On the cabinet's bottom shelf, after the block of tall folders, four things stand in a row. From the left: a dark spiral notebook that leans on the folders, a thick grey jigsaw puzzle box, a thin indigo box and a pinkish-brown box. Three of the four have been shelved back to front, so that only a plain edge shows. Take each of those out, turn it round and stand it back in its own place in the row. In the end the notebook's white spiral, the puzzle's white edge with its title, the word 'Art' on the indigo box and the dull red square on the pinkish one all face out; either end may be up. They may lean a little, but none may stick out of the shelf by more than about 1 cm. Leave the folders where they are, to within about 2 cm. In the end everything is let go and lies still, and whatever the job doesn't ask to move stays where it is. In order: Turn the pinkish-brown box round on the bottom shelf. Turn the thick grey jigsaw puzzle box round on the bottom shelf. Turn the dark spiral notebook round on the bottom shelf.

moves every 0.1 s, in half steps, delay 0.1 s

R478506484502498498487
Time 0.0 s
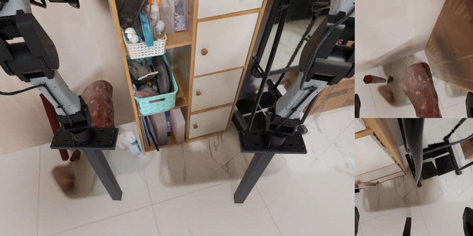C553 R589600430501587550600501496098 L411598435502588548600501494098

R454512469504496496487
R439518458507494493494
R441518454509498493500
R447528456507500493500
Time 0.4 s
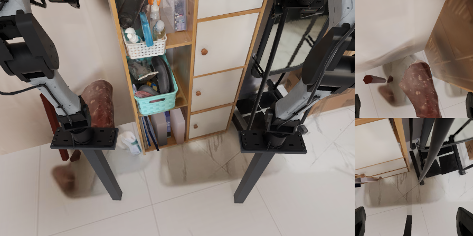C553 R581604425499587550600500503086 L411598435502588548600501494098

R469520473506504495500
R472528479506504495500
R465536478508502495500
R456548469508500495500
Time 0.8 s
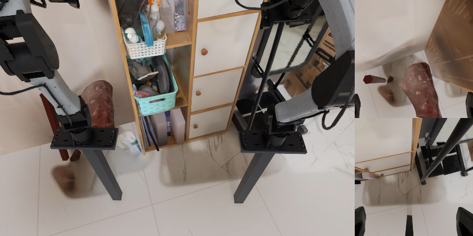C553 R572609419499586551600497507086 L411598435502588548600501494098

R473530479508504497500
R474534487508506497500
R469546493510504497500
R460560488508502497500
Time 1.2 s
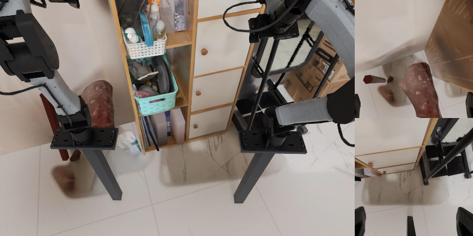C553 R565617415498585553599495512086 L411598435502588548600501494098

R475540491508506499500
R475538497508506499500
R468544502510506499500
R460558498508502497500
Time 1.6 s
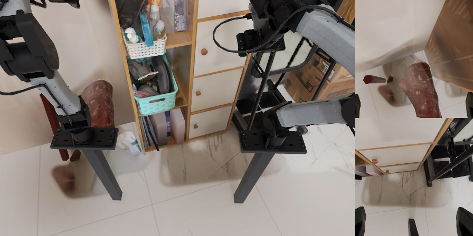C553 R558627413498584555599493515086 L411598435502588548600501494098

R472542499508506497500
R474542501506506495500
R468548504506506495500
R462564502503504492500
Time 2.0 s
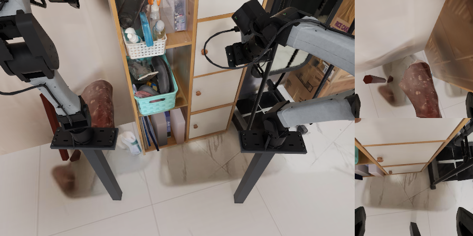C553 R551636412497583556598492517086 L411598435502588548600501494098

R472552501503504492500
R472548499505504493500 L509502487502500502468
R464548500510502497500 L517504472502500502468
R457558497510502497500 L524502461504498504485
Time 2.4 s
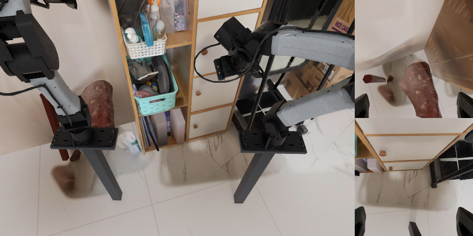C553 R544647411499583555597487520086 L411599434502588547600501494075

R469546495508504495500 L519498470506496503500
R471546495508504495500 L520506460506494503500
R463550496512502497500 L525516451504494504500
R459562491509500495500 L530516440506496503500
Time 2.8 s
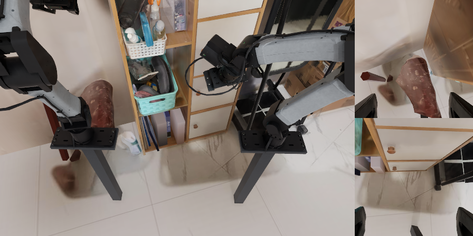C553 R537656409500582557596485522086 L416600427501587549600503492067

R473548493509502495500 L521508453508494501500
R475546493510502497500 L517516450508494501500
R469550491512500499500 L518526442508496499500
R466562486509498495500 L521530433508498499500
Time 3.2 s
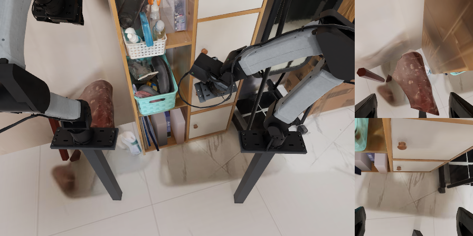C553 R530666407499581559595483525086 L422602416501585553599505490067

R479546490508500495500 L513520452508496499500
R481546490509500495500 L509526453506498497500
R475550489512500499500 L508540445506502497500
R472564483511498495500 L511546434508508495500
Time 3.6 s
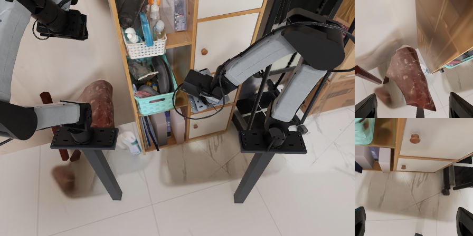C553 R524676404499580560594480528086 L425606406504582557599505485067

R485548488509500495500 L507532451508504495500
R483548488510500497500 L510532467505506493500
R473552489512498501500 L517536474503510492500
R470566483512494499500 L523542473503514490500
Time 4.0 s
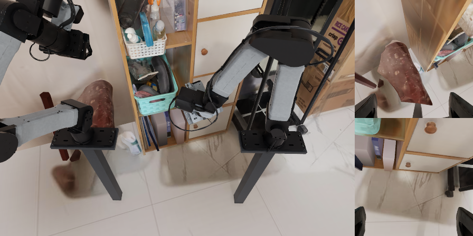C553 R520687401499578562593477530086 L429613397513580559597503475067

R479544490510498499500 L514528482503508490500
R477540489510498501500 L528526497499504492500
R464544488511496507500 L549530507496506496500
R458558483511494507500 L566538513492506497500
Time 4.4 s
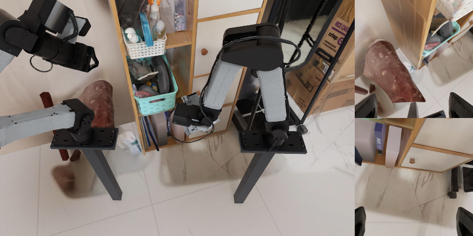C553 R518697397498577564591474533086 L434618393524580555592499460067

R464544488511496505500 L548530519492494499500
R468546487511496505500 L550532513492492501500
R468552483511494507500 L561532507494496503500
R473566477511492505500 L571538504494496503500
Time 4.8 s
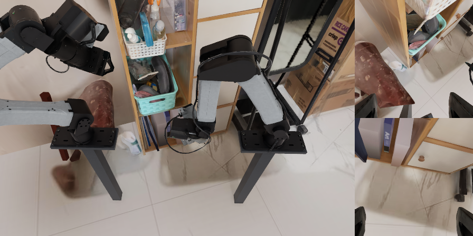C553 R514707393495576565589474537086 L445623394528582549589497454067

R482550484511494505500 L551530506496490502500
R484550484511492507500 L547532503498488504500
R482554480511492509500 L554534500502488504500
R487568473511488505500 L566542499503490506500
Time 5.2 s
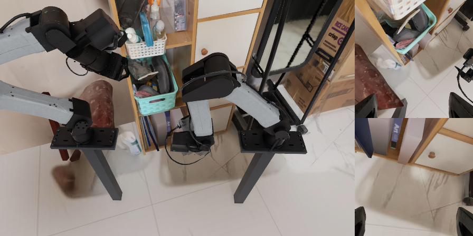C553 R513718389490574566587475541086 L456629394527585546588498453067

R490550481510492503500 L546534501502488504500
R492550479511490505500 L542534499504486504500
R487554473511488511500 L548536495506486501500
R494568466511486509500 L557548490508486503500
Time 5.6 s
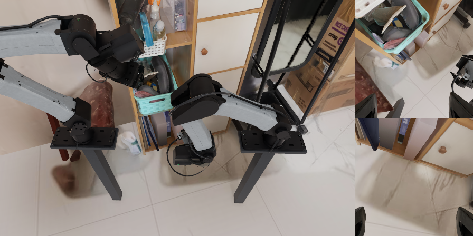C553 R513729384485573567584474547086 L466635392523586546589501454067

R500548478511490507500 L540538496508486503500
R497546474509488511500 L536540494510484501500
R494550468510484515500 L541542491512484499500
R501564458511480513500 L549554487512486501500
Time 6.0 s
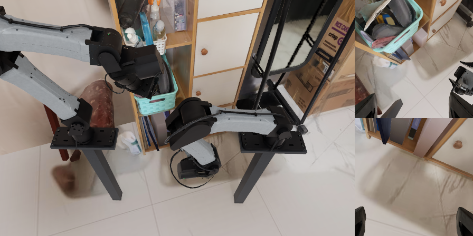C553 R513739379476570567580476554086 L474642389519586548590505456067

R505544471511486507500 L532542494512486501500
R497532474509488511500 L530542495514486498500
R489524469506488517500 L537548492516486496500
R494532462506482517500 L543564487516484498500
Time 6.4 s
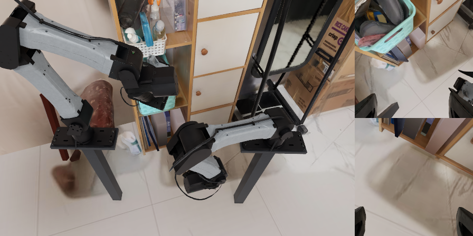C553 R515748372467568565575477562086 L482650386516584552591508459067

R497522476507488511500 L525546493514486498500
R500518478507490511500 L528542495515486494500
R493516471506488515500 L539542492517486488500
R494520460506484515500 L549556487519486490500
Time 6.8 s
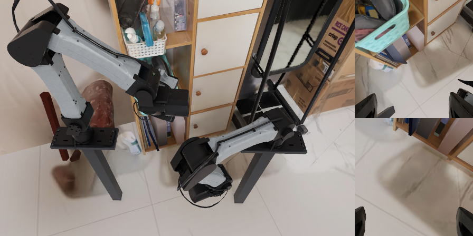C553 R515752367458566562569479569086 L488660383513581557593511464067

R495514472506490513500 L538536494515488490500
R495510472504490514500 L540536496515486486500
R494510468504488516500 L542544497516486484500
R496512460504486516500 L544564493519486488500
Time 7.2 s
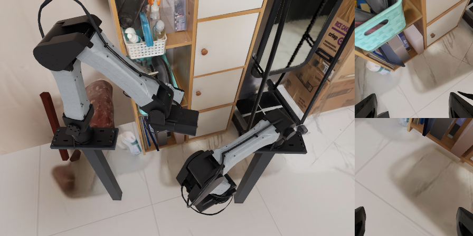C553 R515756361450564558564482575086 L493670381511578562594512469067

R495508472504490514500 L528546497515488490500
R495504472504492514500 L528546501515488486500
R499504470505490511500 L535552504514488484500
R502504460505486511500 L533570504517488488500
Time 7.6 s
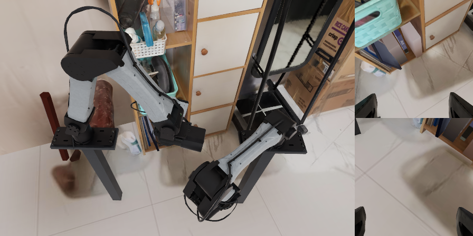C553 R515758356443562554559484579086 L496679379509574566596512474067

R501502472503490512500 L521552506515490490500
R501500472503490512500 L521550512513488489500
R501500470503490512500 L526556517513486487500
R499500458502486514500 L525572523515484488500
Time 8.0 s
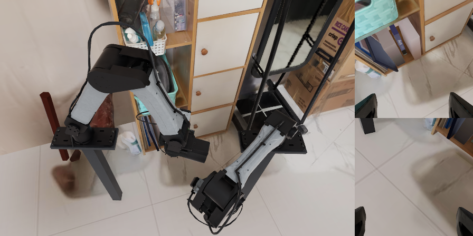C553 R515759349438560550552484584086 L499690379507571570597511479067

R498500468501492512500 L513556523513488492500
R503498472503492512500 L511554529513486491500
R504496467502490514500 L516560532513484489500
R506496459502486514500 L514574537513482489500
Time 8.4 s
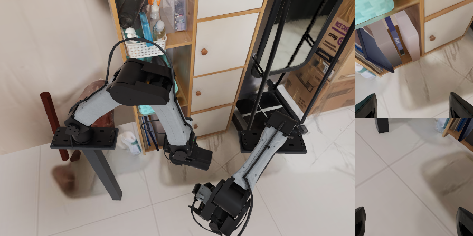C553 R516759342432558544545486588086 L502702381505568574598509485067

R503496473501492512500 L506552532511486493500
R503492472501494512500 L506550536509486493500
R502488466502492514500 L512556539509486491500
R502484449498488516500 L509574545511484491500
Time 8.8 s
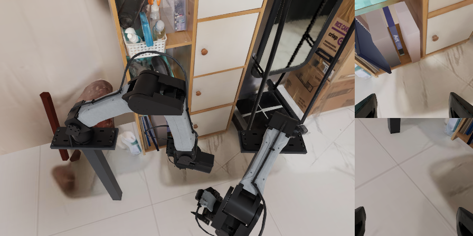C553 R518759337428557540540486591086 L502712384502566575599507490067

R496484460496494515500 L496554537509488495500
R495482456496494515500 L498552538508488495500
R494478448494494515500 L505554544508486495500
R494474432492490517500 L504570554508484495500
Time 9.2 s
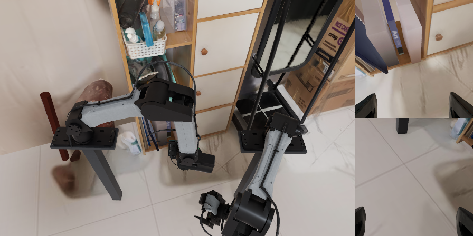C553 R521759333425555536533485593086 L504723389499565576600504497067

R487474441490494517500 L495552543508488499500
R488476447490496515500 L493552543504488500500
R491476453492496515500 L501556546502488498500
R495476452494494515500 L500570556500486500500
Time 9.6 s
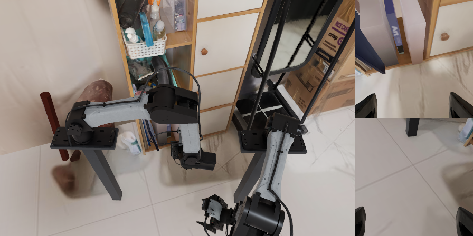C553 R522758327422553532529487595086 L504733394495565576600503504067

R493478456493496513500 L489554544500490504500
R492478461493496513500 L489556544498490502500
R491480459491496513500 L495560547496490500500
R493480458493496513500 L496572559494486501500
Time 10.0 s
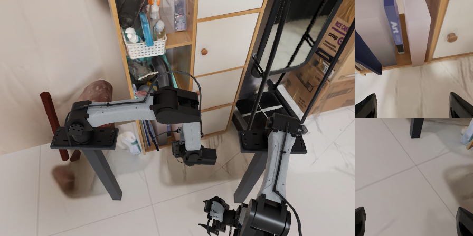C553 R523757325420552530527486595086 L505742401491565575599502511067

R492480463493498511500 L485558546494488505500
R492480463491498511500 L485556548494490503500
R490480463491498511500 L491552549496492500500
R492482465493498511500 L490552555496492500500
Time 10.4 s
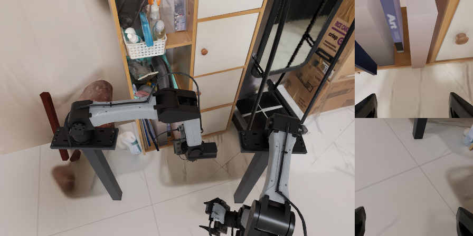C553 R524756323419552528525487596086 L505750409487568572598501517067

R492482467495498511500 L483546550496492504500
R490482467493498511500 L486534534496496504500
R490482465491498511500 L487528528
R490482467493498511500 L487526526
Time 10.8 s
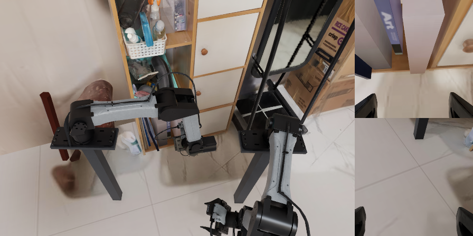C553 R524756323419551528524486596086 L505756415484570570598501521067

R490482467493498511500 L485526528500498504500
R490482467493498511500 L481526526
R490482467493498511500 L482524522500496502500
R488482467493500511500 L484520520
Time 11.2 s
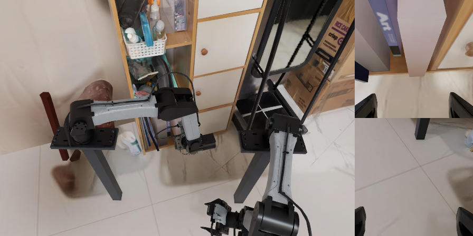C553 R525756322418551527524486596086 L504758419484570569598501522067

R487488471493500507500 L488516515
R485492473490502503500 L489514511
R485492477492502503500 L489512509
R487494473492500503500 L487512509
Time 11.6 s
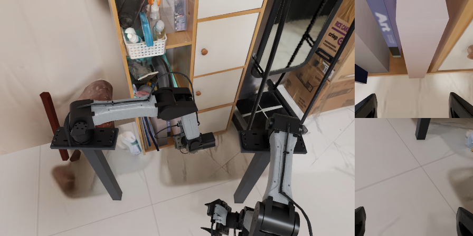C553 R525756322418551527524487596086 L504759420484570569597501522067

R487492473492500505500 L485512508
R489492473494500505500 L485512508
R489490475494500505500 L485512508
R489490477494500505500 L485512508
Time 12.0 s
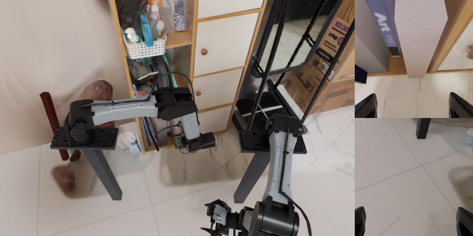C553 R524756322419552527524487596086 L505759420484570569598501522067

R489490477494500505500 L485512508
R489490475494500505500 L487510508
R489490475494500505500 L491508507
R489490475494500505500 L493506507
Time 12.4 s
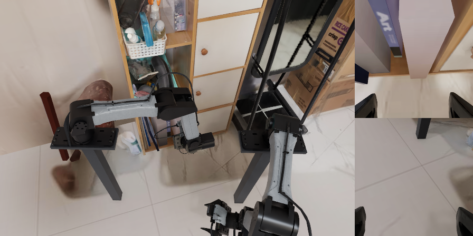C553 R524756322419552527524487596086 L504760420483570569597501522067

R489490475494500505500 L493506507
R489490475494500505500 L493506507
R490492479 L493506507
R492494487 L493506507
R495496494 L492504505
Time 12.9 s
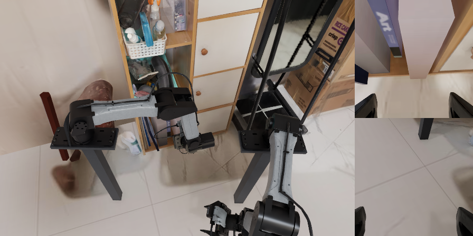C553 R524756320418552526524490597086 L503760420483570569597501523067

R496496498 L496502502
R496496498
R496496498
R496496498
R496496498
R496496498
R496496498
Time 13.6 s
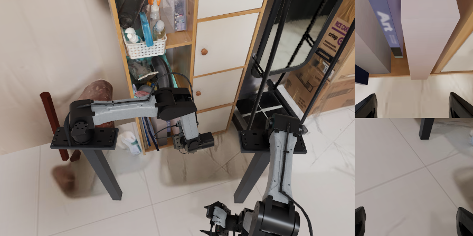C553 R524756319418552526524489597086 L503761421483570569597501523067

R498496498
hold
hold
hold
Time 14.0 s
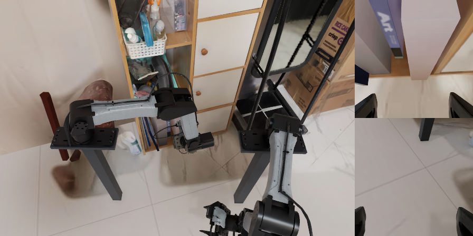C553 R523755319418551526524489597086 L503761421483570569597501523067

hold
L502502514
L505504530
L503506542498502500500
L501506544496504502500
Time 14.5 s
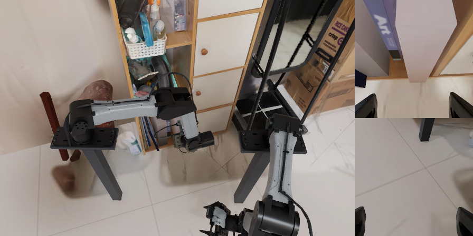C553 R523755319418551526524490597086 L503761424483570570597500523067

L499504530497504506500
L498506520494504505500
L500506516496504502500
L498508516
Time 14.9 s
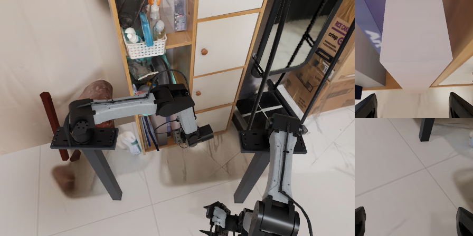C553 R523755319418551526524490597086 L503761429483570570597501523067

L497508510
L499506510
L501506512496500496500
L500504516497498494500
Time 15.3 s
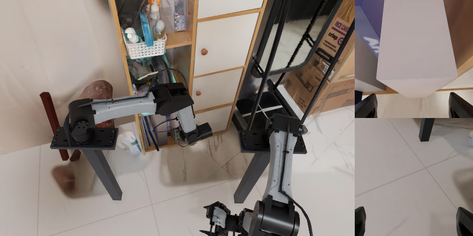C553 R523755319418551526524490597086 L503762432482570570597502522067

L499506510
L498504504
L498504498498500500500
L498504498
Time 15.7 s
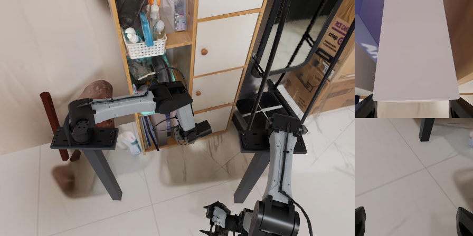C553 R523755319418551526524490597086 L502762434482569570597501524067

L498504498
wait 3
L501504506
L500504516
L496506521496502500500
L496508523
L497508512496502500460
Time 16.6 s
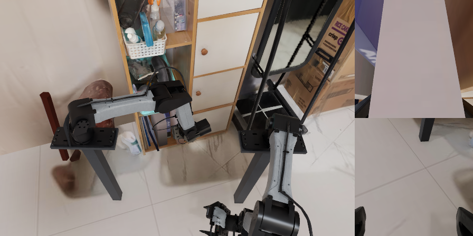C553 R523755319418551526524490597086 L502762436482569570597501524067

L500506504496502500460
L504504500496502498460
L502504498496502498461
L502504500498500498460
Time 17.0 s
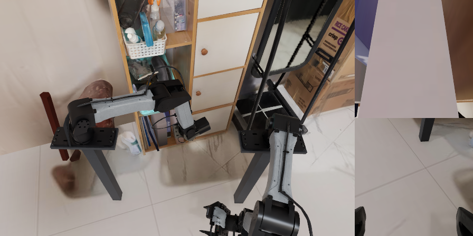C553 R523755319418551526524490597086 L501763438482570569597502524040

L502504500498498496460
L519474494508496495490
L535444488517496492490
L548432483519494488490
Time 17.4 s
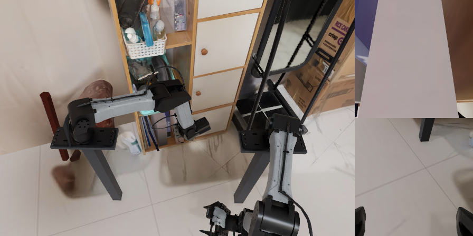C553 R523755319418551526524490597086 L501763437482570569597502524040

L560424479519496488490
L576416477520496484490
L588410480522496479490
L594408475524494477490
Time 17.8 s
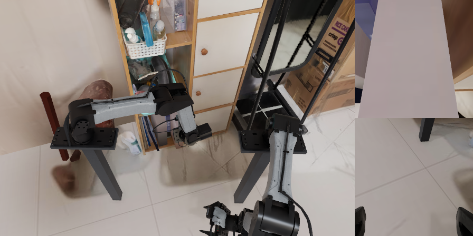C553 R523755319418551526524490597086 L501762430479570568597504525040

L600404473525494473490
L602404462525494473490
L599408453523496473490
L590414474521496473490
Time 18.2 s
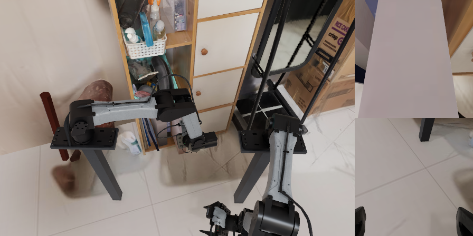C553 R523755319418551526524490597086 L505760420479570568597504526040

L585418468519498476490
L584418456518502478490
L577418467518502480490
L580418455516508484490
